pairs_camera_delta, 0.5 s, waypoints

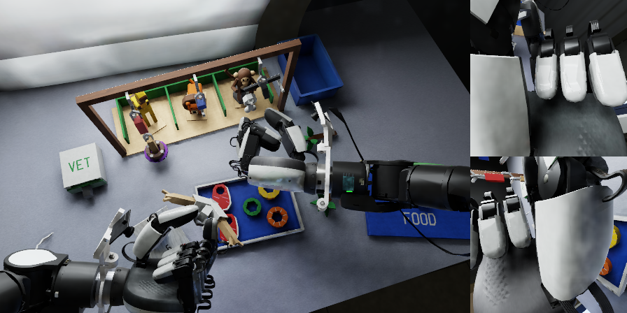R 39 -66 583, -29 -68 67, 95 -29 11, 26, tips 23 98 80, 27 50 86, 23 74 8, 41 72 -2, 58 70 -13. L -46 83 454, 52 -77 36, 83 56 0, 14, tips 35 -91 67, 36 -55 75, 15 -76 6, 30 -74 -6, 46 -72 -18. Camera 636, 0 -37 -93

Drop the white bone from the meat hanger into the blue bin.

R: position x=+0 y=-1 z=+0 rotation rx=-0.1 ry=+0.0 rz=+0.1 grip=-3 thumb thumb_x=+0 thumb_y=+1 thumb_z=+0 index index_x=+0 index_y=+0 index_z=+0 | L: position x=-1 y=+7 z=-9 rotation rx=+2.5 ry=+1.2 rz=+3.4 grip=-14 thumb thumb_x=+0 thumb_y=+0 thumb_z=+0
